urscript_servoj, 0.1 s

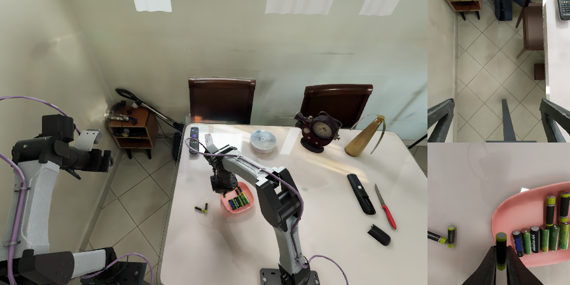R joints 37 120 94 -67 0 24, 305 -77 70, -5 -3 -100, 23 -97 2, 9. L joints 13 74 90 -78 5 12, 277 356 305, 48 1 -88, -1 -100 -2, 90. Camera -109 -49 885, 64 2 -76, 4 -100 0
servoj([0.6474, 2.0897, 1.6328, -1.1706, -0.0069, 0.4181]) # right
rq_move(228) # right
servoj([0.2182, 1.2902, 1.5756, -1.3594, 0.0941, 0.2124]) # left
rq_move(0) # left

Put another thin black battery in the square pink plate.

servoj([0.5663, 2.0186, 1.6001, -1.1484, -0.0054, 0.2182]) # right
rq_move(243) # right
